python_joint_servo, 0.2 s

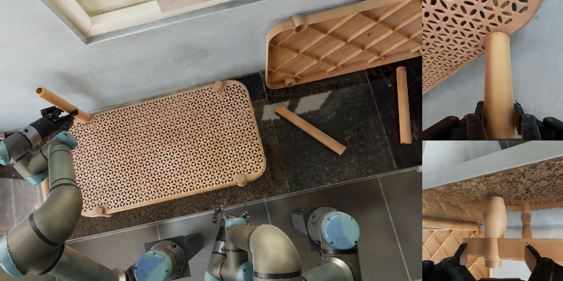R joints 171 -56 130 -125 -154 131, 161 5 117, 84 -42 -35, 43 90 -3, 76. L joints 117 -54 95 -154 -142 61, 657 566 262, 57 -59 -57, 71 70 -3, 41. Camera 140 -49 1546, 20 7 -98, -21 -97 -11
right.servo_j([2.978, -0.984, 2.267, -2.179, -2.682, 2.279])
right.gripper.move(0.076)
left.servo_j([2.042, -0.937, 1.659, -2.687, -2.486, 1.068])
left.gripper.move(0.041)

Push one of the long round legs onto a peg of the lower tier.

left.servo_j([2.041, -0.931, 1.663, -2.693, -2.483, 1.068])
left.gripper.move(0.001)
